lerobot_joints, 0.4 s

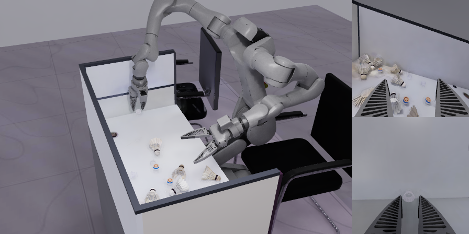R joints 54 -43 -153 -118 43 -52 38, 430 -353 53, 2 -28 -96, 100 1 1, 42. L joints 140 -16 -9 -169 -17 31 -12, 362 246 197, 94 -3 -33, 8 -95 31, 119. Camera 846 1424 1231, -28 -78 -56, -94 34 0
{"right_j1.pos": 54.3, "right_j2.pos": -43.4, "right_j3.pos": -152.6, "right_j4.pos": -118.3, "right_j5.pos": 42.5, "right_j6.pos": -51.6, "right_j7.pos": 37.9, "right_grip.pos": 35, "left_j1.pos": 140.4, "left_j2.pos": -16.4, "left_j3.pos": -9.2, "left_j4.pos": -168.5, "left_j5.pos": -17.1, "left_j6.pos": 31.0, "left_j7.pos": -12.3, "left_grip.pos": 99}

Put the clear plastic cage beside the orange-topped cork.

{"right_j1.pos": 50.7, "right_j2.pos": -43.6, "right_j3.pos": -152.8, "right_j4.pos": -116.4, "right_j5.pos": 41.9, "right_j6.pos": -50.7, "right_j7.pos": 36.1, "right_grip.pos": 30, "left_j1.pos": 140.4, "left_j2.pos": -16.4, "left_j3.pos": -9.2, "left_j4.pos": -168.5, "left_j5.pos": -17.1, "left_j6.pos": 31.0, "left_j7.pos": -12.3, "left_grip.pos": 99}
